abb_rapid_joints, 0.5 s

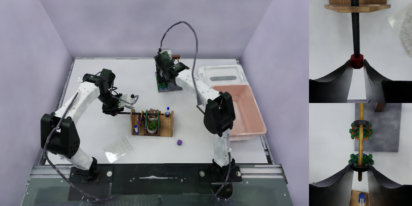R joints 34 118 107 -39 18 20, 459 -46 157, 68 8 -72, 13 -99 1, 26. L joints -17 91 76 -70 20 76, 271 201 126, -2 -35 -94, -100 4 0, 22. Camera -174 6 948, 52 0 -86, 0 -100 0
T_ROB_R: MoveAbsJ [34.0,118.5,107.2,-38.9,18.2,19.8], vmax, fine, tool0;
T_ROB_R: g_MoveTo 25.8;
T_ROB_L: MoveAbsJ [-16.6,91.1,75.6,-69.7,20.3,75.7], vmax, fine, tool0;
T_ROB_L: g_MoveTo 21.8;

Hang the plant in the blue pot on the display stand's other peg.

T_ROB_R: MoveAbsJ [35.4,105.1,96.4,-40.3,19.6,20.4], vmax, fine, tool0;
T_ROB_R: g_MoveTo 0.0;
T_ROB_L: g_MoveTo 0.0;
